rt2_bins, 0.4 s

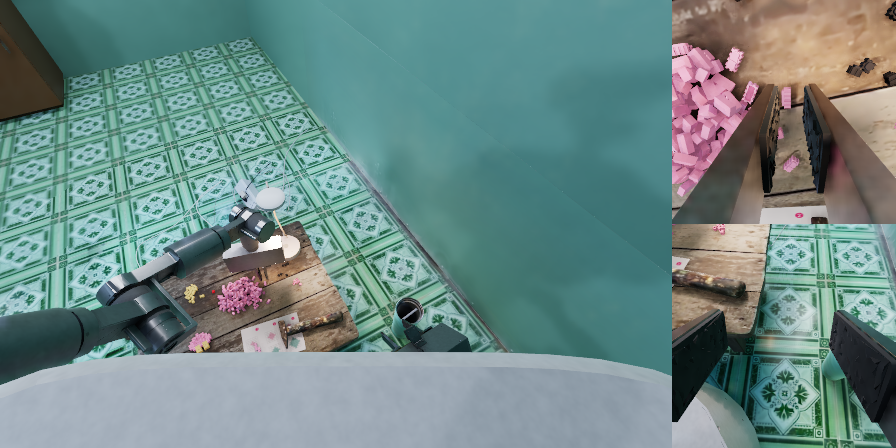R 330 -145 159, 64 37 -68, 50 -86 0, 59. L 549 246 46, -1 0 -100, 23 -97 0, 13. Base. Camera 63 3 984, 60 1 -80, 0 -100 -1

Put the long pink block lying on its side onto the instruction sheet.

0 128 128 128 128 128 128 101 126 130 121 128 129 128 223 128 128 128
